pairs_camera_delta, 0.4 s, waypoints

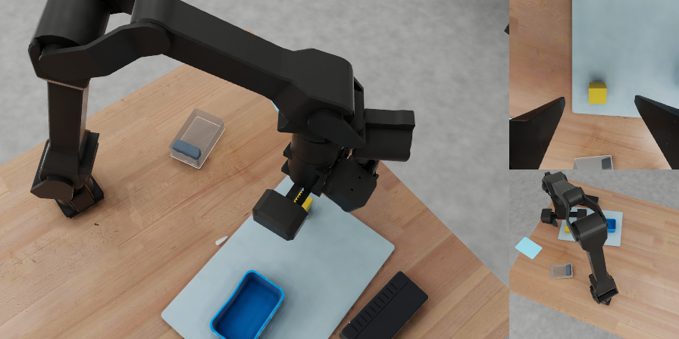R 70 38 728, -1 48 88, -55 73 -40, 86. Camera 709, 0 -48 -88

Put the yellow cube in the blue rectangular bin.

position x=+0 y=+4 z=+10 rotation rx=-0.2 ry=+1.3 rz=+1.1
